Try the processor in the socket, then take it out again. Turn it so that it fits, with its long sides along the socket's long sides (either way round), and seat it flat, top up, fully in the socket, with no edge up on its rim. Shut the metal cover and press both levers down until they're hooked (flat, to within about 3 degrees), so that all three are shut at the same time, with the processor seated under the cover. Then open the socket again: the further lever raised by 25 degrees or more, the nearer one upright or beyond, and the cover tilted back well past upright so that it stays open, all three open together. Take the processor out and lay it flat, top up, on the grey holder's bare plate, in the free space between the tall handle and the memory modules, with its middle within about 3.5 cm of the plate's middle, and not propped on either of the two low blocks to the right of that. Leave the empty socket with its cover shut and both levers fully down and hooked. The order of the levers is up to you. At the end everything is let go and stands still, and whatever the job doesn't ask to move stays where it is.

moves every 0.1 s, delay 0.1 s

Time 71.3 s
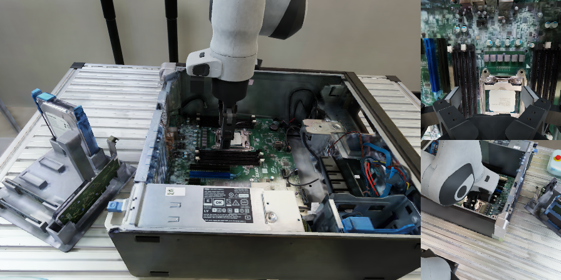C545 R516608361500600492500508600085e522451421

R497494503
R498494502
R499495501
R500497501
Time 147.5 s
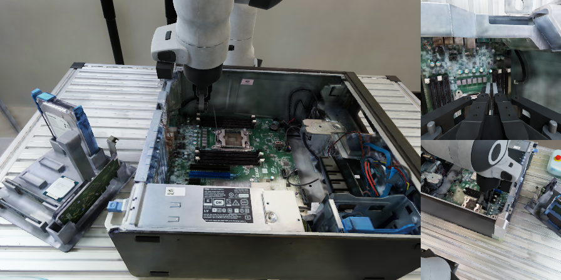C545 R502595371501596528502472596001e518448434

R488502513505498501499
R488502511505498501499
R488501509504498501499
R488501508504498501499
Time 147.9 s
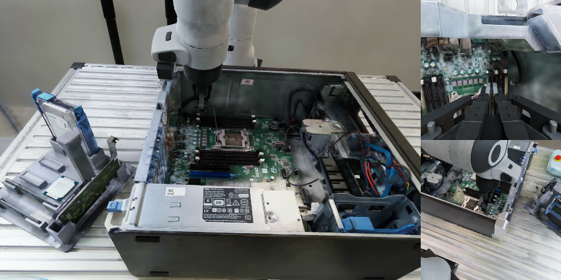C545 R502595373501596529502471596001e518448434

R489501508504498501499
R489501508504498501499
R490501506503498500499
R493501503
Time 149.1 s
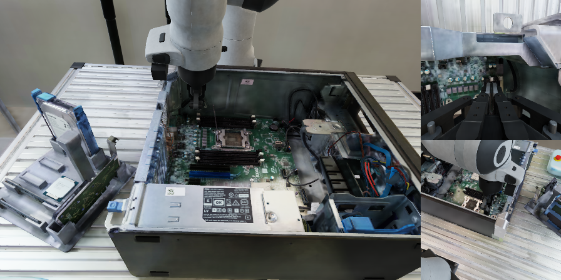C545 R499595375500595532500468595001e518448433

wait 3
R509500500
R517501500
R524501501
R530502501
R532501503
R532501503500503501499
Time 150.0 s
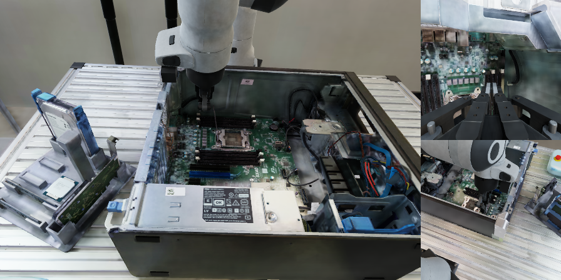C545 R504596374500594533497467594001e519448432

R531501504500504501499
R531502504499504501499
R530504504499504500499
R529506504498504500499
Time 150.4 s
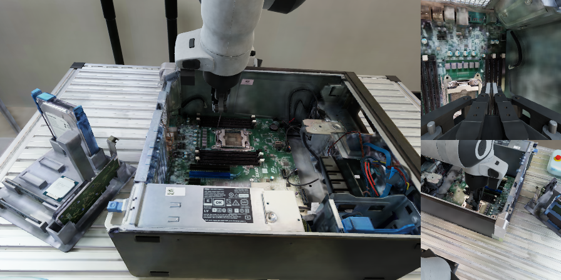C545 R512596374499594534497466594001e520448432

R527510503497504500499
R525513502496504501499
R522516501495503501499
R520518500495503501499
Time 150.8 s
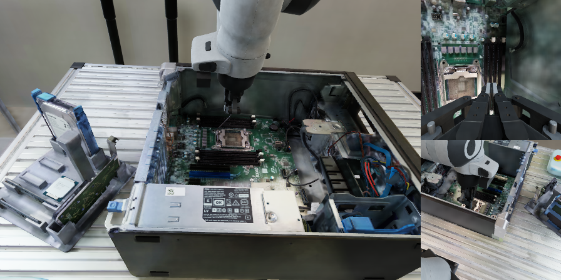C545 R519598375500594533497467594001e522448431

R518519500496503500499
R517520500496504500499
R514519499497504501499
R512518499497504501499
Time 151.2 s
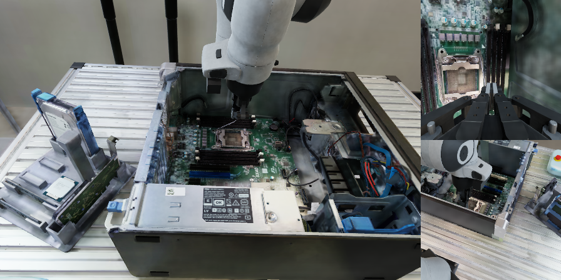C545 R524602375500595532497468595001e523449428

R509516499497504501499
R507514498497503501499
R506512498497503501499
R505511498497503501499
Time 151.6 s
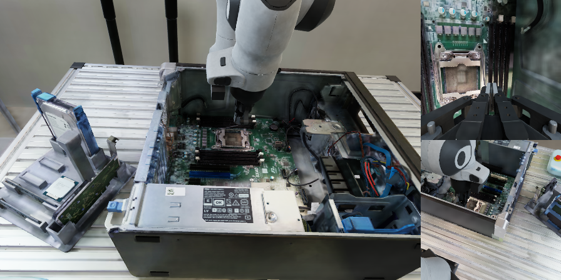C545 R525606375500595532497468595001e525450424

R505510498497504500499
R505510498497504500499
R504510497497503500499
R504510497497502501499
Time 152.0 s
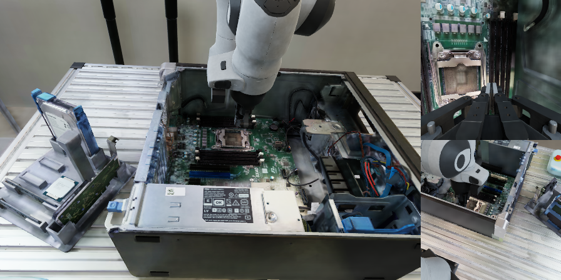C545 R526607375500595532498468595001e525450421

R504509497497502501499
R504509497497502500499
R504508497497502500499
R503506496497502500499
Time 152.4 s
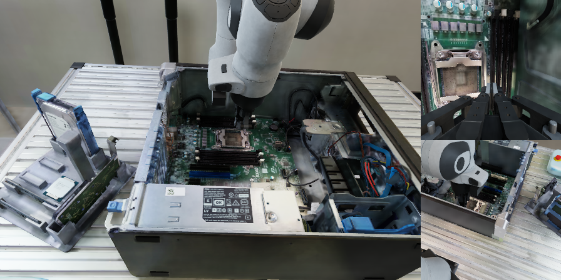C545 R526609376500595532498468595001e526451419

R503505496497502500499
R503504496497502500499
R503503496497502500499
R503503496497502500499
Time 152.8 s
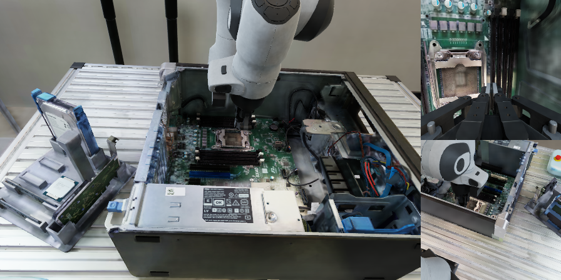C545 R526610376500595532499468595001e526451419

R503502496497501500499
R503502496
R502502496
R502502496
R502502496
R502502496
R502502496
R502502496
R502502496
R502500498
R502498500
R501496502
R501494503
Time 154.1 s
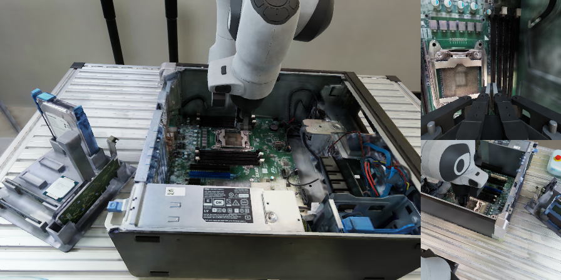C545 R526610376500595531499469595001e526451419

R500487504
R499481504497501500499
R496474498494501500499
R492468491491501501499
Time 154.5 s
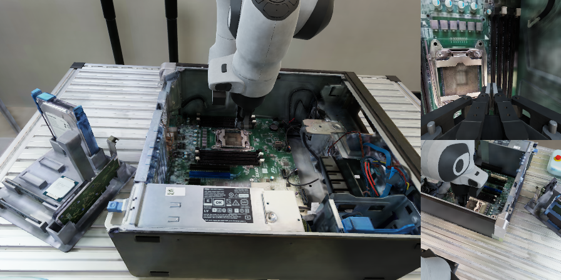C545 R527609375500596529499471596001e526451421

R488465484488501501499
R484465480487502501499
R483460482487502500540
R483456484487502500540
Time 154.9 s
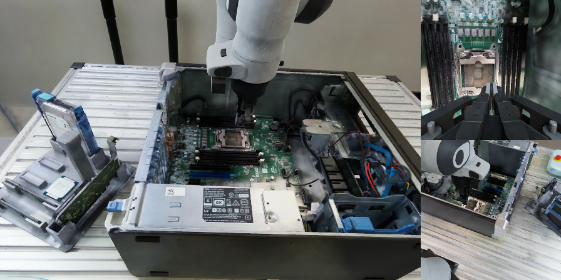C545 R525601368500598519499481598003e523449430

R486444492489501501540
R488433499491501501540
R490424506493501501540
R490419508493502501540
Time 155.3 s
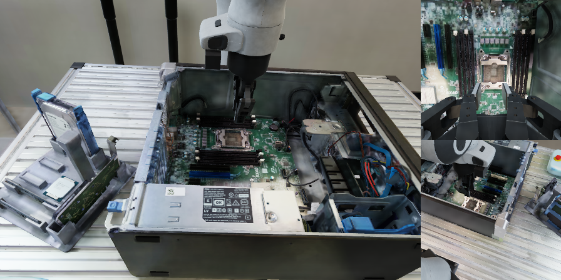C545 R522590362501600509499491600031e520447442

R489417509493502501540
R488417509494502502537
R488440510496502503528
R489464511498502503519
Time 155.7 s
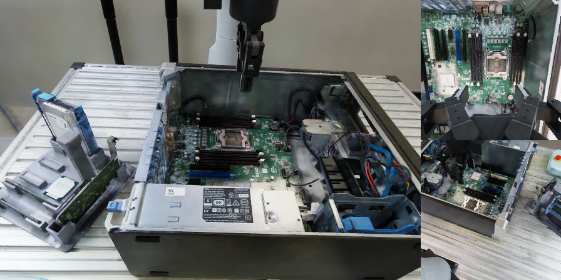C545 R522565360503600501499499600070e517451466

R490485512500502503511
R490497513502502504500
R490501513503502504500
R490501513503502504500
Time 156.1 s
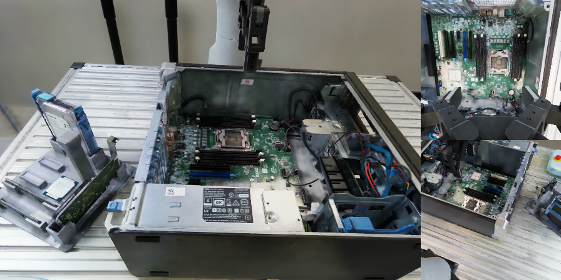C545 R521559360503600498498502600085e516453474

R492500510502502503500
R495498507
R498498504
R500498502
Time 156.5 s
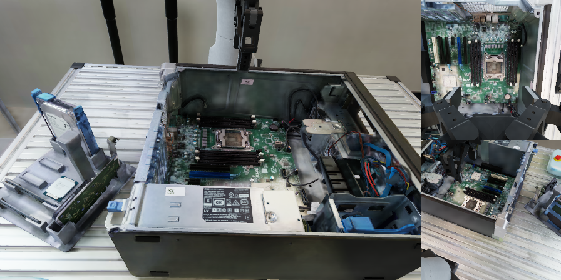C545 R519559363500600500500500600085e517453474

hold
hold
hold
hold
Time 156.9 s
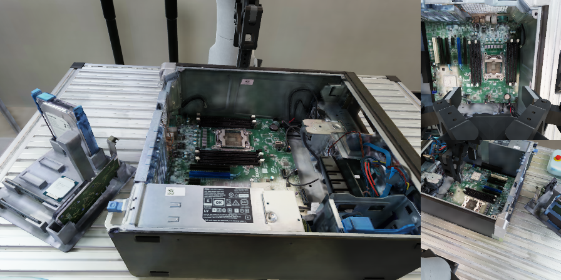C545 R519559363500600500500500600085e517454476

hold
hold
hold
hold
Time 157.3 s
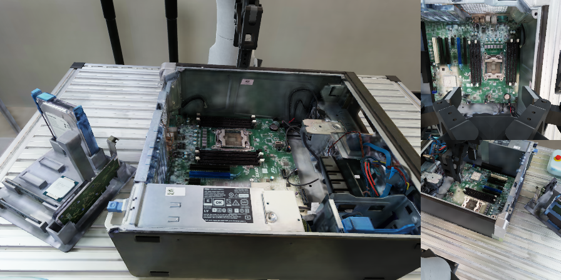C545 R519559363500600500500500600085e517454476

hold
hold
hold
hold
